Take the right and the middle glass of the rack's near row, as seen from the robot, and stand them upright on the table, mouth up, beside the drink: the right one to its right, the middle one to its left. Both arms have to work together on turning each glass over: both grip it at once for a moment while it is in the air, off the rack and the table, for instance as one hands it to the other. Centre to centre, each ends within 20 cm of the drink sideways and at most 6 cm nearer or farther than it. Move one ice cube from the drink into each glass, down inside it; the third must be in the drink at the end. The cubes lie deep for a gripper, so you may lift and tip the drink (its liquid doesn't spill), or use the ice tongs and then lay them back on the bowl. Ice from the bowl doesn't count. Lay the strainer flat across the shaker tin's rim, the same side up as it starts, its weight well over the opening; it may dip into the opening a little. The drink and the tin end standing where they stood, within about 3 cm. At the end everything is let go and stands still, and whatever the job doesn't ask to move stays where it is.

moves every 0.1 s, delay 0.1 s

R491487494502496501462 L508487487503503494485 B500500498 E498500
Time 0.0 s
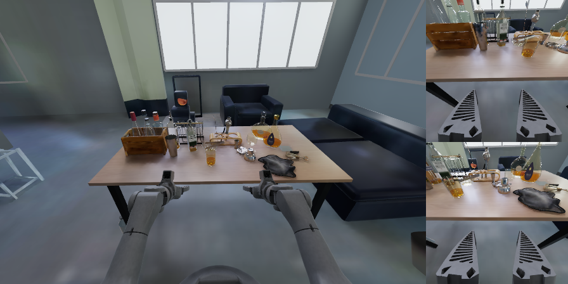C530 R557665409496565575600502503119e553604262 L448664409499565576600501501119e438604260 E500530

R482474487504491501462 L517475473506507488485
R478472482504489501481 L518472465507508486494
R480473480503489501500 L518473464507508486500
R479472481504489501500 L519473464508508486500
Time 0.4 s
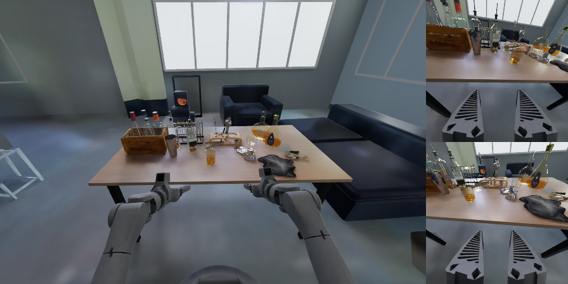C530 R550655405486561578599504515079e557606257 L455653399516557581598485491103e435605247 E500530

R479472481504490501500 L520472464508508487500
R478473481504490501500 L520472464507508487500
R478472481504489501500 L519471465507508486500
R478472481504489501500 L519472465507508486500
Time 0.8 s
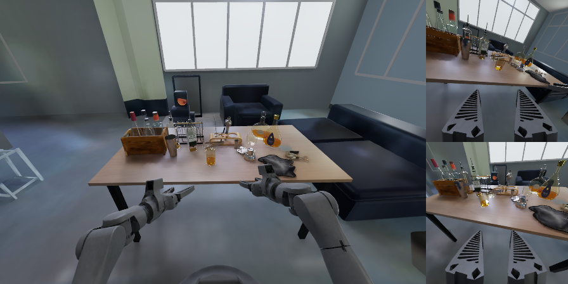C530 R542642398473555579596504529079e563607251 L464641386536542584592468477103e433604230 E500530

R479472481504489501500 L519472465507508486500
R480471481504489501500 L519471465507507486500
R482471482504490500500 L519470466508507486500
R481471482504490501500 L519470466508508486500
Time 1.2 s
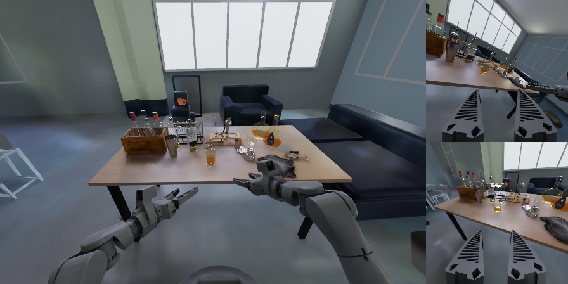C530 R532629391460550577590504544079e571607247 L473629372552524582580454462103e433600217 E500530

R480471482504489501500 L517472466507508486500
R481470483504489501500 L517472466507507486500
R481469483505489501500 L517471466507507485500
R480469483505490501500 L517471466507507485500
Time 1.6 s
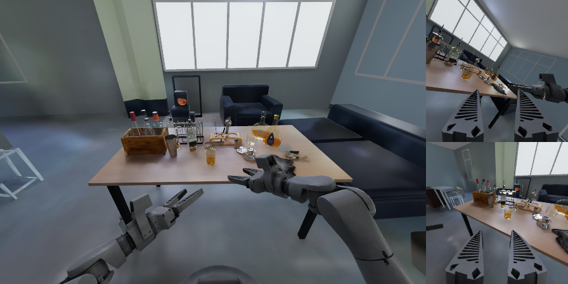C530 R524617384447544573581502558079e577606246 L481616358564502577565445448103e435598209 E500530

R479469483505490501500 L517471467507507486500
R488482490503494501500 L510483480504504492500
R498494498 L502496494501501497500
hold
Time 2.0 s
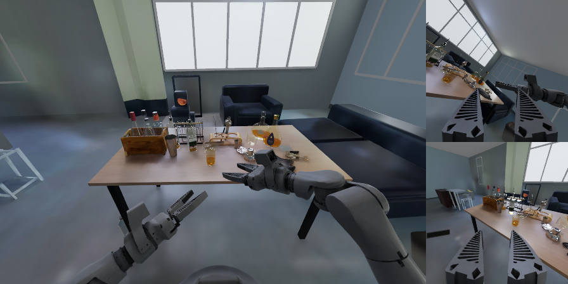C530 R518607378439540569575500566079e580605246 L487607348569487571552440439103e436596205 E500530

L500498500
L500497500
L500497500
L500498500
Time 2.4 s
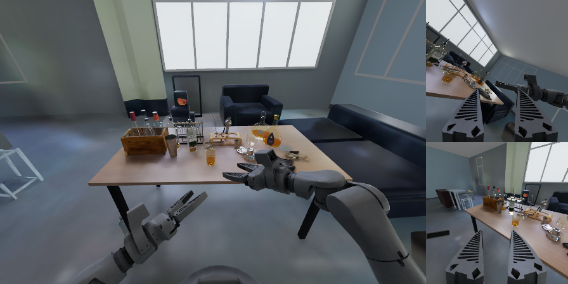C530 R518607379439540569575500566079e580605246 L487607348569487571552440439103e437596205 E500530

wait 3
B505500500
B510500501
B515500502
B519500502
B521500502
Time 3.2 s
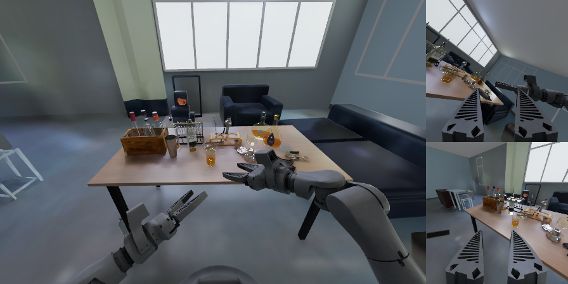C530 R517606379440539569576500566079e578604246 L486606349570486570551440438103e434595207 E500530

B521500501
B521500502
B522500502
B522500502
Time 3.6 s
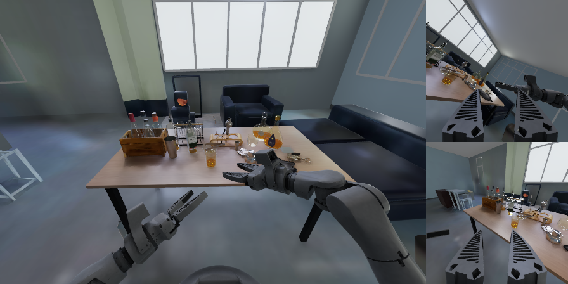C529 R518605379439539569575500566079e580603246 L487605349569486571551440438103e436594206 E500530

B522500502
B522500502
B522500502
B522500502
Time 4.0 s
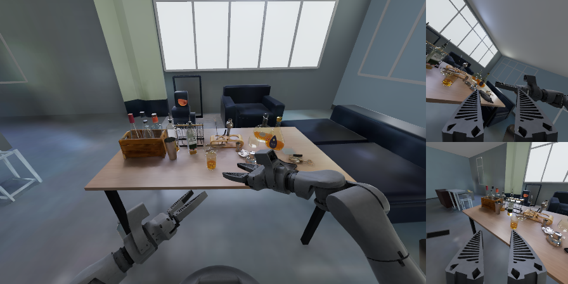C530 R516607379440539570576500565079e576605245 L484607349570486570550440438103e432596208 E500530

B522500502
B522500502
B522500502
B522500502
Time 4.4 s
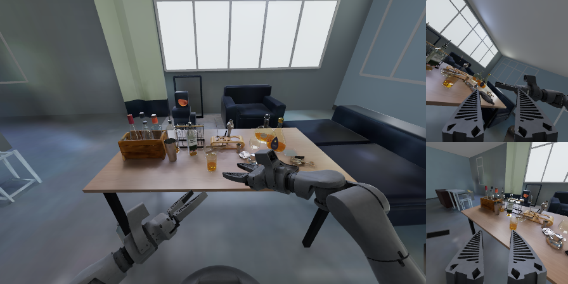C530 R514609380440539569576500565079e574607247 L482609350570486570551440438103e430598208 E500530

B522500502
B522500503
B522500503
B521500502
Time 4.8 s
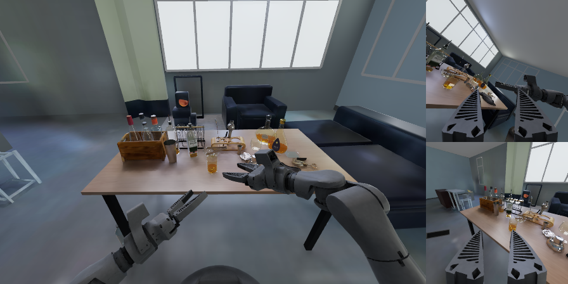C531 R519610377439539569575500566079e581608244 L487610347569486571551440439103e437599204 E500530

B521500502
B521500502
B522500502
B522500502
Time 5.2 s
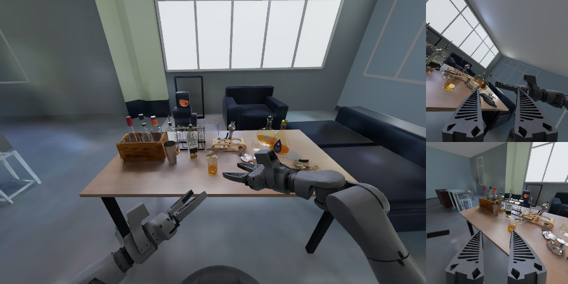C531 R519609376439539569575500566079e581607244 L487609346569486571551440439103e437598203 E500530

B522500502
B522500502
B522500502
B522500502
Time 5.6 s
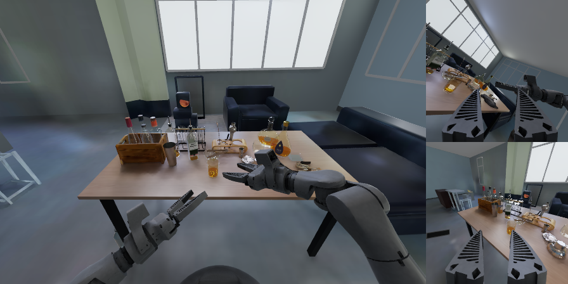C530 R519607380439539569575500566079e581605248 L488607350569486571551440439103e438596207 E500530

B522500502
B522500502
B522501503
B522501503
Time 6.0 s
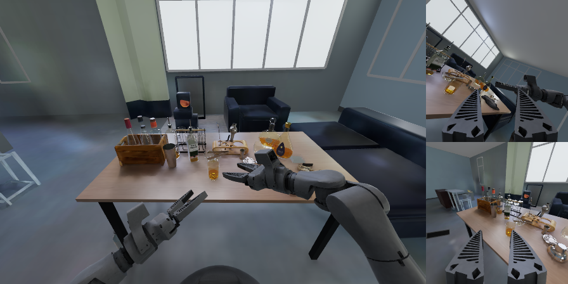C531 R518609381439539569575500566079e580607249 L486609351569486571551440439103e436598208 E500530

B522501503
B522501502
B522501502
B522501502
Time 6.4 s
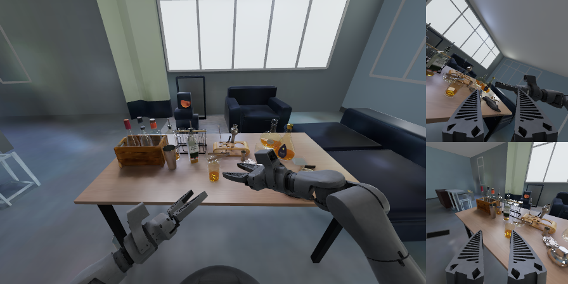C530 R518605378439539569575500566079e579602245 L486604349570486571551440438103e435593206 E500530

B522501502
B522501502
B522501502
B522501502
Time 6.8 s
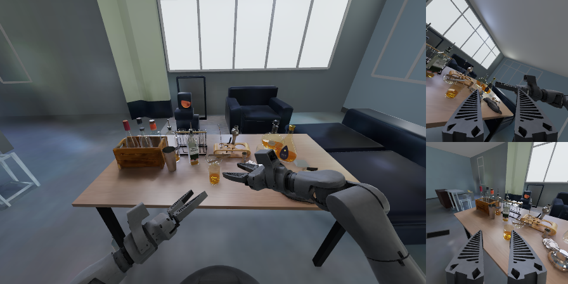C530 R515604381439539569575500566079e576602248 L483604351570486570551440438103e432593209 E500530

B522501502
B522501502
B522501502
B521501502
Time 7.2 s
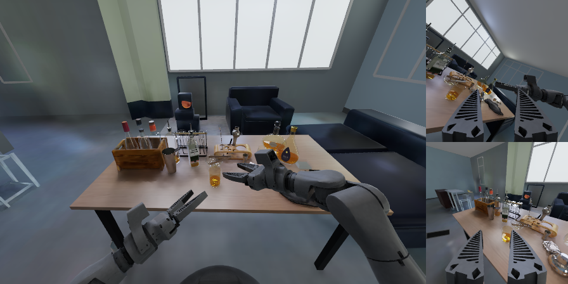C530 R517609379439539569575500566079e579607247 L486609349569486571551440439103e435598206 E500530

B521501502
B521501502
B522501503
B522501503
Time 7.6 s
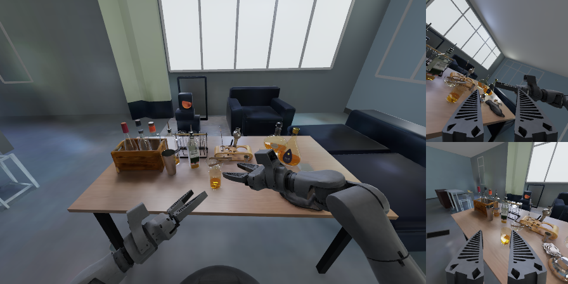C530 R517609380439539569575500566079e579606247 L486608350570486571551440438103e434597208 E500530

B522501502
B522501502
B522501502
B522501502
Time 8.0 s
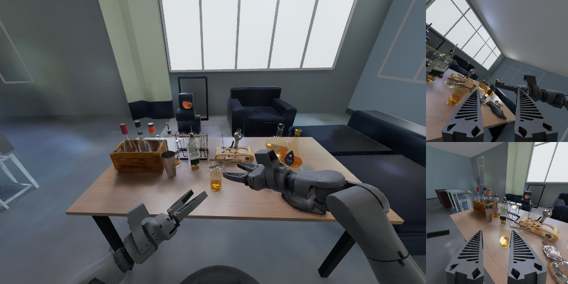C530 R516606379439539569575500566079e578604246 L485606349569486571551440438103e434595207 E500530

B522501502
B522501502
B522501502
B522501502
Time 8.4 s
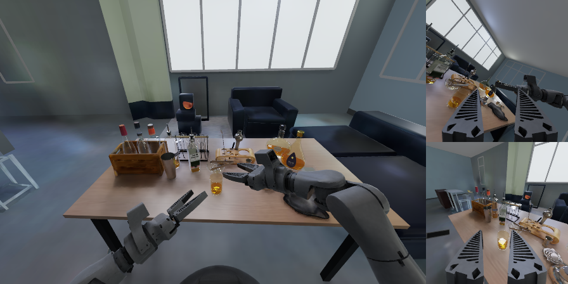C530 R517608379440539569576500566079e578606246 L486608349570486570551440438103e434597207 E500530

B522501502
B522501502
B522501503
B522501503
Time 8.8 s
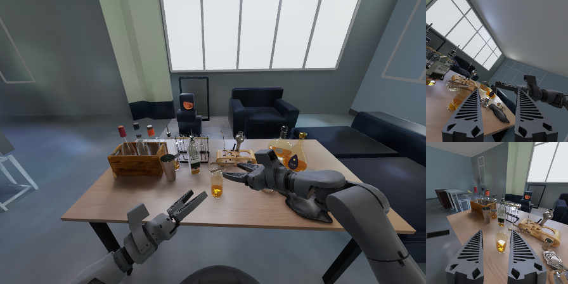C530 R519608377439539569575500566079e581606244 L488608347569486571551440438103e437597204 E500530

B522501502
B522501502
B522500502
B522500502
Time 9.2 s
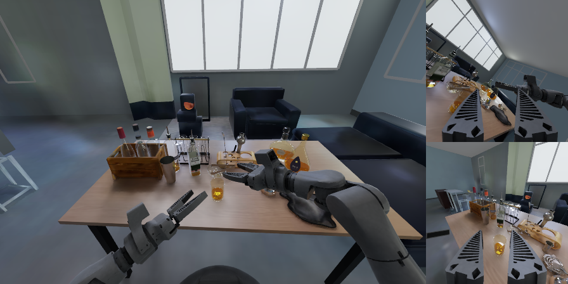C530 R518609379439539569575500566079e579607247 L486609350570486571551440438103e435598207 E500530

B522501502
B522501502
B522501502
B522501503
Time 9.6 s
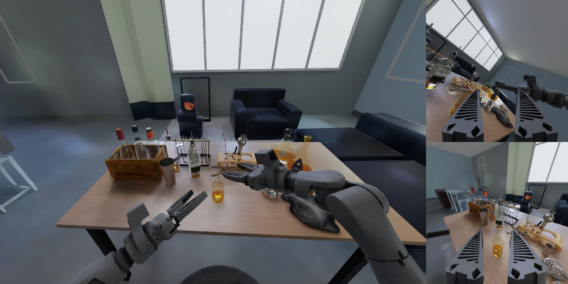C530 R517609383439539569575500566079e578607250 L485609353570486571551440438103e434598210 E500530

B522501502
B522501502
B522501502
B522501502
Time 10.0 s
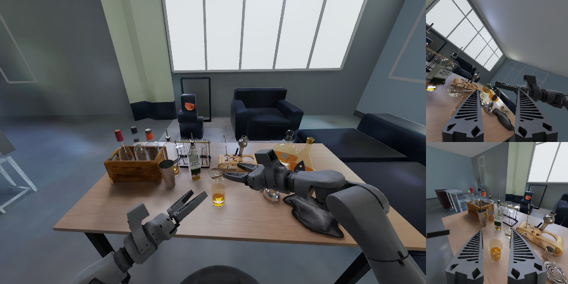C530 R518606379439539569575500566079e580604246 L487606349569486571551440438103e436595206 E500530

B522501502
B522501502
B522501502
B522501503
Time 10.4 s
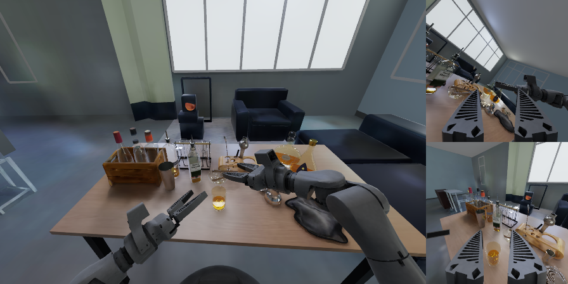C530 R518607378439539569575500566079e579605245 L486607348570486571551440438103e435596206 E500530

B522501503
B522501502
B522501502
B522501502
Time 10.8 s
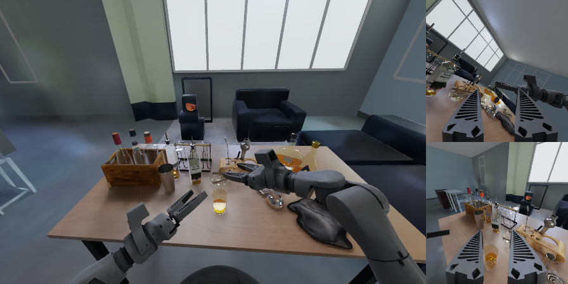C530 R519608379439539569575500566079e580606246 L487608349570486570551440438103e435597207 E500530

B522501502
B522501502
B522501502
B522501502
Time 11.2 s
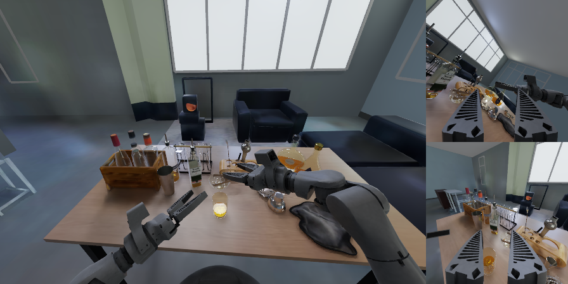C530 R516612378439539569575500566079e577609245 L484611348570486570551440438103e433600205 E500530

B522501502
B521501502
B521500503
B521500503
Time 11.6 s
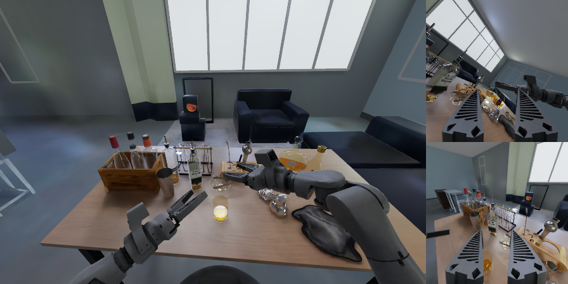C530 R519609377439539569575500566079e581607245 L487609347569486571551440439103e437598204 E500530

B522500502
B522501502
B522501502
B522501502
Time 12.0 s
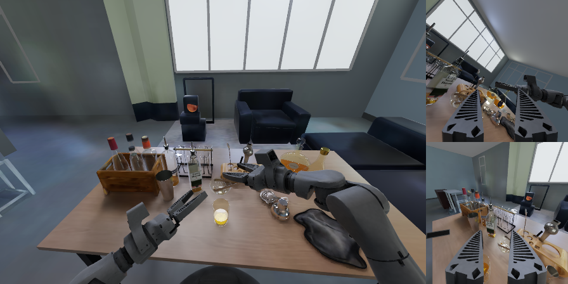C529 R516605375440539570576500565079e575603241 L484605346570486570550440438103e431594204 E500530

B522501502
B522501502
B522501502
B522501502
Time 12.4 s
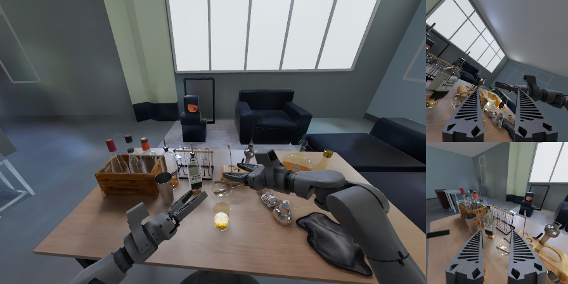C529 R518606379439539569575500566079e580604247 L486605349569486571551440439103e436595206 E500530

B522501502
B522501503
B522501503
B522501502
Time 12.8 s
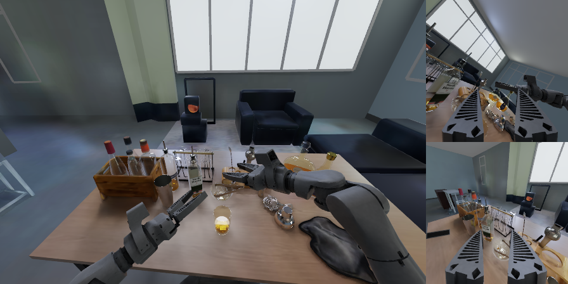C530 R516609382439539569575500566079e579607249 L485608351569486571551440439103e435598209 E500530

B522501502
B522501502
B522501502
B522501502
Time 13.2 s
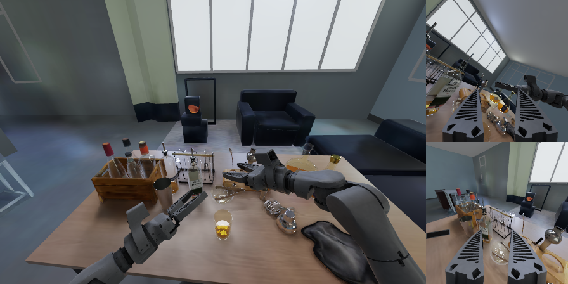C530 R515605379439539568575500567079e578603247 L484605349569486571552440439103e434594206 E500530

B522501502
B522501502
B522501502
B522501502
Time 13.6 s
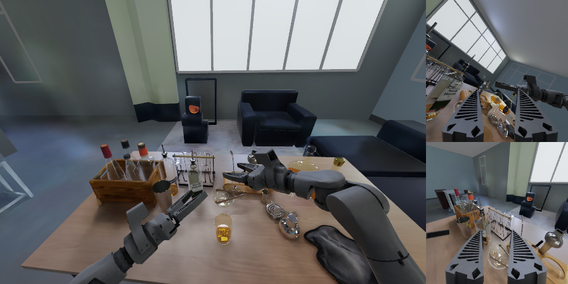C530 R522605379439539569575500566079e583603246 L490605349569486571551440438103e439594206 E500530

B522501503
B522501503
B522500502
B517500501
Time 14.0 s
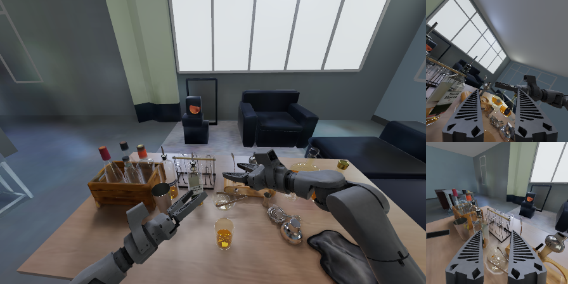C530 R517608379439539569575500566079e578606246 L485608350569486571551440438103e434597207 E500530

B512501501
B507501501
hold
hold
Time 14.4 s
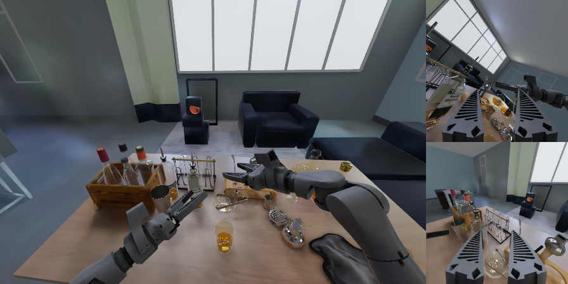C529 R516607379440539569575500566079e577605246 L484607349570486570551440438103e433596206 E500530

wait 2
R492506510499499499500
R483513521
R482514528499499498500
R482511529
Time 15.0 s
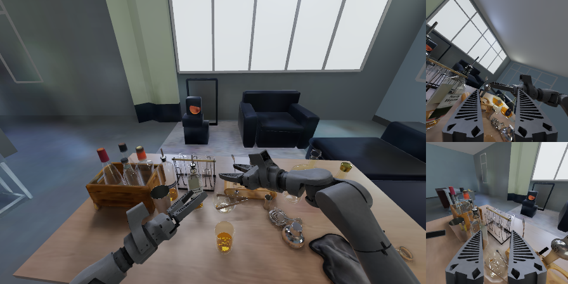C529 R511612383439542567574501567079e576605250 L484607349570486570551440438103e433596206 E500530

R482510530500500498500
R480511529499499499500
R481510529
R481510530500500499500
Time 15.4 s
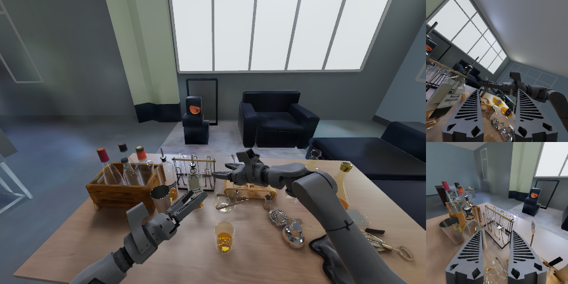C529 R503619393439544565573501568079e572604261 L484607349570486570551440438103e433596206 E500530

R480511529500499498500
R480511529500499498500
R481512529
R485508522500500499500
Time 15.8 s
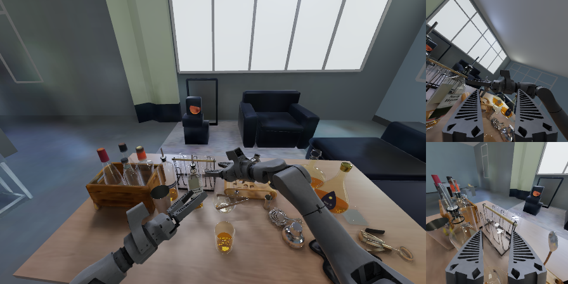C529 R495626404439547564573501569079e566603270 L484607349570486570551440438103e433596206 E500530

R488509517
R488512516
R489514512
R491513510
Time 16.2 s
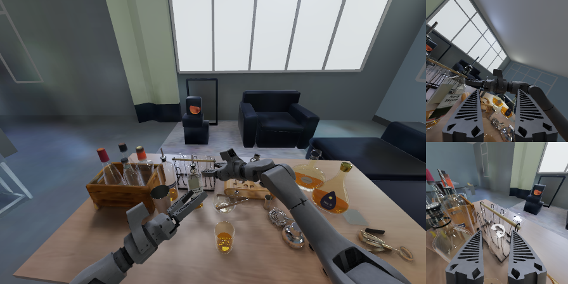C529 R490631410439548564573500569079e562601275 L484607349570486570551440438103e433596206 E500530

R494512508
R495510506
R497504504500499500495
R498499502500499500495
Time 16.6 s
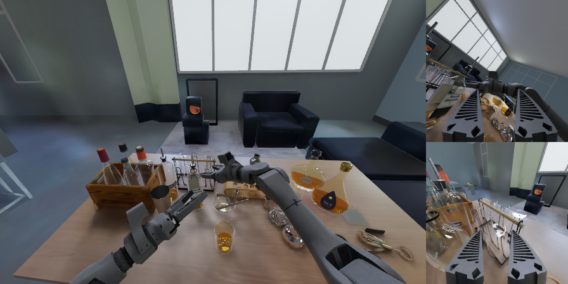C529 R489637412439548564573501569079e560601276 L484607349570486570551440438103e433596206 E500530

R498497501501500500490
R498498500501500500490
R498498500500500500490
R499499500500500500490
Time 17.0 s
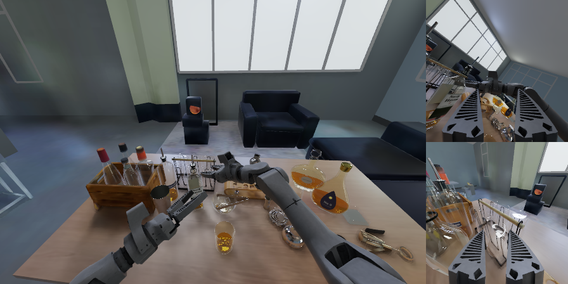C529 R488637413439547564573500569064e560601277 L484607349570486570551440438103e433596206 E500530

R499499500500500500490
R499499500500500500490
R499499500500500500495
R500499500500500500495
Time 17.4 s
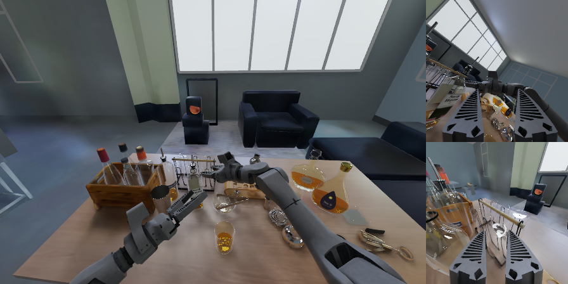C529 R488637412439547564573501569060e560601277 L484607349570486570551440438103e433596206 E500530

R500499501500500500495
R500499501500500500505
hold
hold
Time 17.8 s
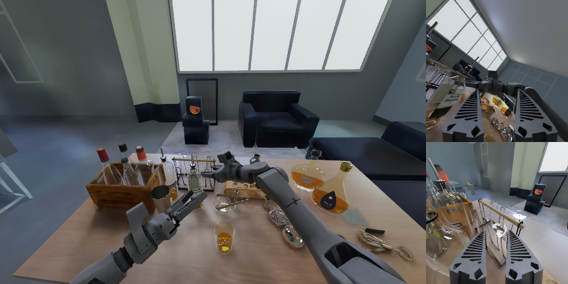C529 R488636413439547564573501569060e560600277 L484607349570486570551440438103e433596206 E500530

R500488497
R500477495
R500463496
R501455497
R501448498
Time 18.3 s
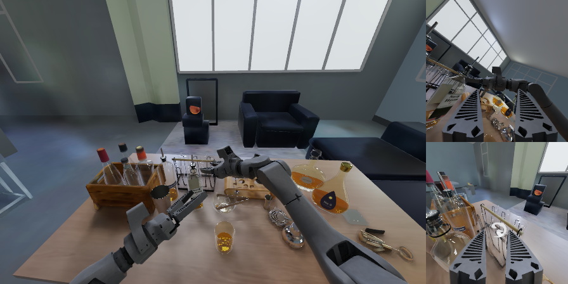C529 R488627411439548564573501569061e560600278 L484607349570486570551440438103e433596206 E500530

R501445499
R500465500
R500486501
R501498500
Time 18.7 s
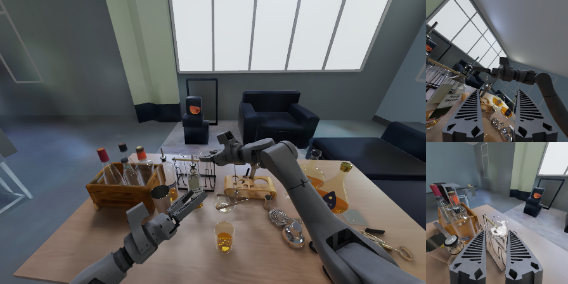C529 R488611410439548564573500569061e560598283 L484607349570486570551440438103e433596206 E500530

R501498501
R501498501
R501498500
hold
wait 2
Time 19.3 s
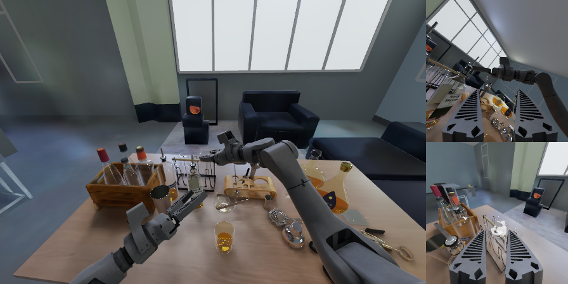C529 R488610410439547564573501569060e560598281 L484607349570486570551440438103e433596206 E500530

hold
R505494488507504501500
R510488476514508503500
R511491467515510504500
R512493465515510504500
R511492465515510504500
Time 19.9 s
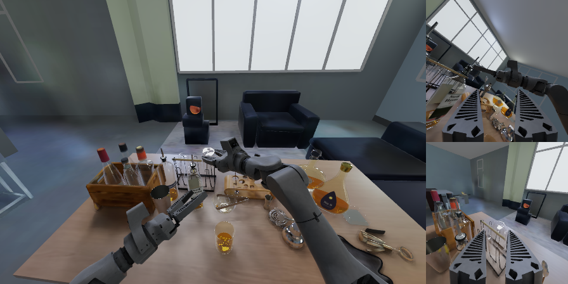C529 R493604403446531578580491559060e560605261 L484607349570486570551440438103e433596206 E500530

R509493464515509504500
R510492464515509504500
R511492464515510504500 Le494498500
R510491464514509504500 Le493498500
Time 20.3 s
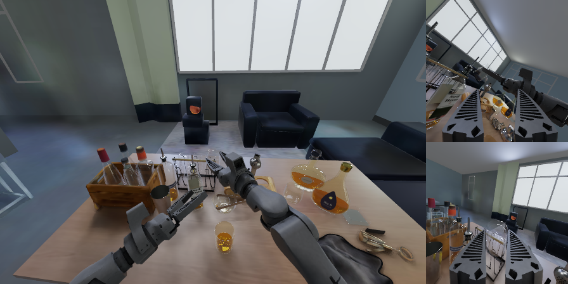C529 R499598390457509590589484544060e561606234 L484607349570486570551440438103e433596206 E500530

R510492465514509504500
R509493469512507506500
R507495471510504508500
R507496475506500512500
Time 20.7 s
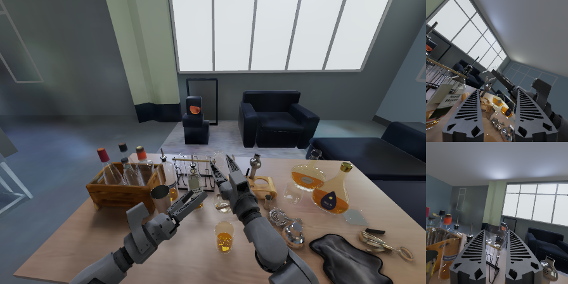C529 R504594378468488594594484530060e561602218 L484607349570486570551440438103e432596206 E500530

R506498478502497516500
R508498482500495517500
R507498483500494517500
R507498483500494517500 L504495497496504495500
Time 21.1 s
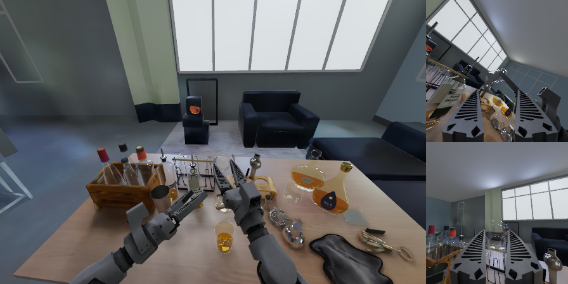C529 R507592371468478592594506534060e563600213 L484607349570486570551440438103e431596206 E500530

R507499483500494517500 L508492494493508489500
R508499483500494517500 L508491493492509487500
R508498484500494517500 L508491494491509486500
R507498483500494517500 L508491494491509486500
